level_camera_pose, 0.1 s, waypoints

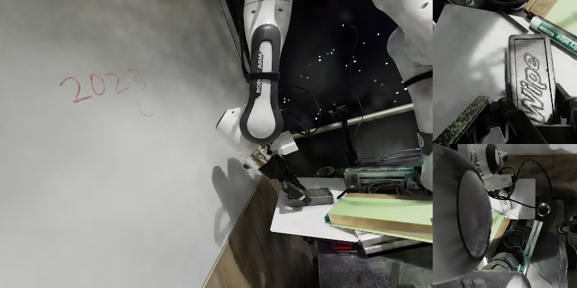R 138 369 593, 43 90 -6, -22 4 -98, 49. Camera 451, -8 19 98, 92 39 0
R534592398543590494478504402049

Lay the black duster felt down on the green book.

R535593399543590493478503402030
